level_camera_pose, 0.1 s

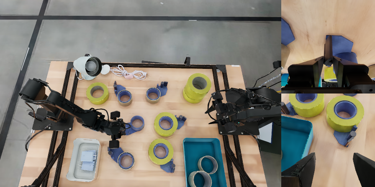R 324 862 272, -63 77 -14, -21 0 98, 48. L -90 997 234, 57 82 1, -2 1 100, 19. Camera 1040, 0 91 42, 100 0 0
R581716318437577486479500598048 L477749309557582501498501600019

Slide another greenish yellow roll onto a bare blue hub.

R582715326437577495491500600047 L477749309557582501498501600000
